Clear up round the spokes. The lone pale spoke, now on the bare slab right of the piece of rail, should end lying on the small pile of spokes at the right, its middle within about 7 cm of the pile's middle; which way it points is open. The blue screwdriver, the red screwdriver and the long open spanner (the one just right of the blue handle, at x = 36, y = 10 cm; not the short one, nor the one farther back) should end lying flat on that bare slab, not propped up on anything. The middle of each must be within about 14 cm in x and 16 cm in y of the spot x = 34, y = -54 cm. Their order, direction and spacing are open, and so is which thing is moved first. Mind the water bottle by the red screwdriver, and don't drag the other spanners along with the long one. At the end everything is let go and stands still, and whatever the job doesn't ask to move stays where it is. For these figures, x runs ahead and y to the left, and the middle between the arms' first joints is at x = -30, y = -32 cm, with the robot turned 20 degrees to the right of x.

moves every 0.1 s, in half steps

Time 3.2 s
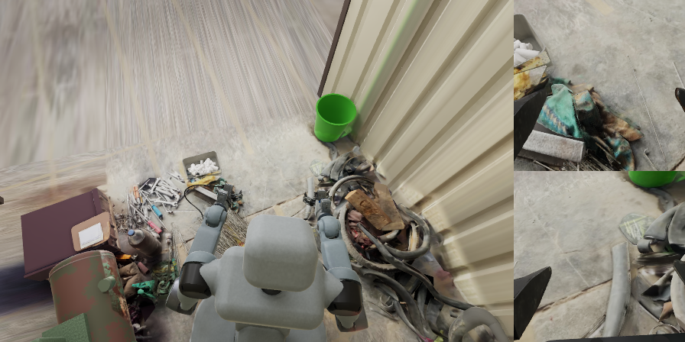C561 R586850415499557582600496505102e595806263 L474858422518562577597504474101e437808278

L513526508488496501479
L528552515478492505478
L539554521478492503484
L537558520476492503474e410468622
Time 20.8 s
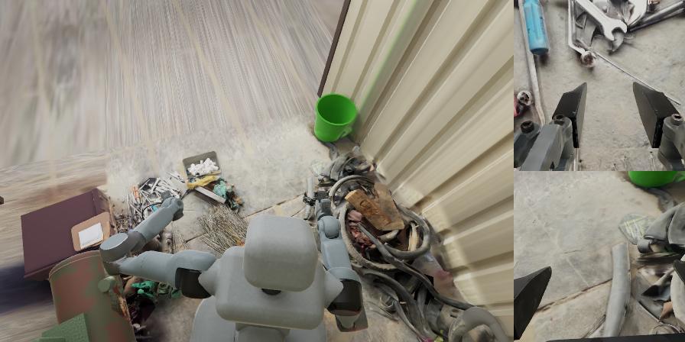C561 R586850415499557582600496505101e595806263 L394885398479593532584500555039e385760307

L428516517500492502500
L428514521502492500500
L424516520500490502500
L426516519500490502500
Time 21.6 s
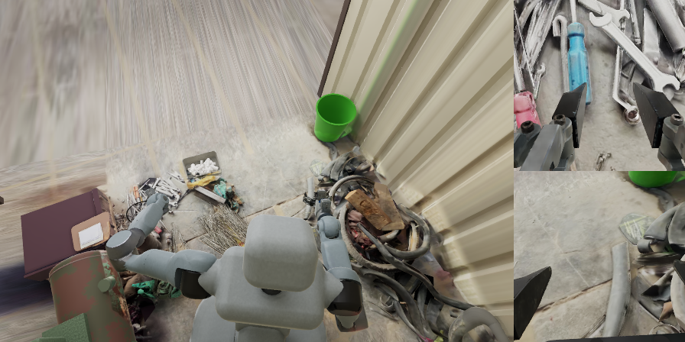C561 R586850415499557582600496505101e595806263 L372890405476592530579500562039e388764311

L461510509498494502500
L471508508
L479506507500498500500
L482506502
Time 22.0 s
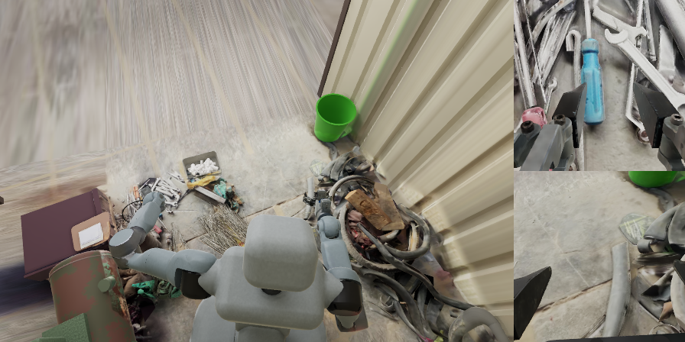C561 R586850415499557582600496505101e595806263 L367892406475592530577500564039e389766313

L486506502
L488506503500498500500
L486506504
L486506504
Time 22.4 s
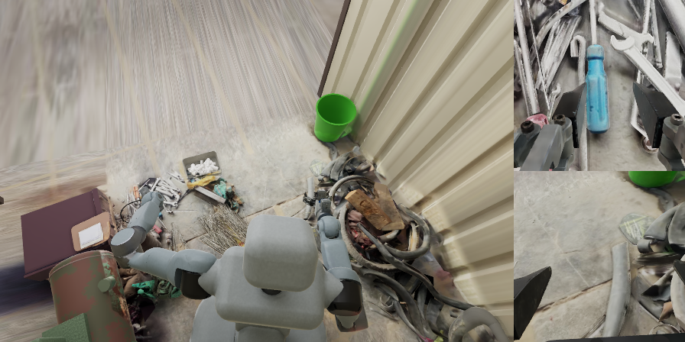C561 R586850415499557582600496505101e595806263 L364893407475592530577500564039e390767314

L488504501
L494502501
hold
hold
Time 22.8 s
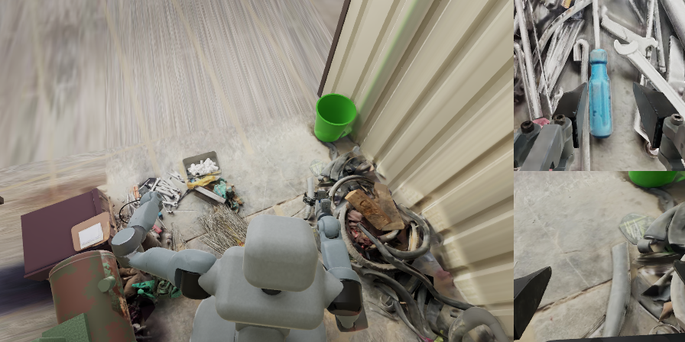C561 R586850415499557582600496505101e595806263 L363893407475592530576500564039e390767314

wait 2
L496516486500496500500
L493526475500494500500
L495524474
L497524488
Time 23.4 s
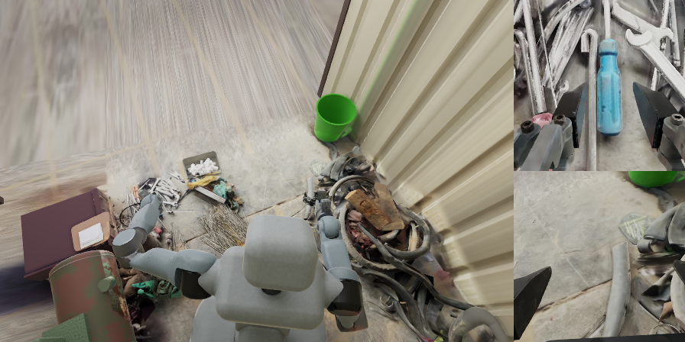C561 R586850415499557582600496505101e595806263 L363897404474592529575500566039e391768313

L500526496
L500526496
L496516500
L494512501
